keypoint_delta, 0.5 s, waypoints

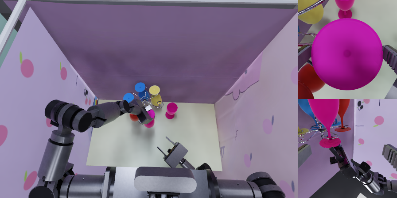R 85 1096 195, -73 -20 66, -67 -1 -74, 78. L -8 997 361, 38 90 20, 50 -2 -86, 75. Camera 1330, -1 91 42, 100 1 0

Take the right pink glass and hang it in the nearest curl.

R500500500500500500500500500 L505502500475504540515499470
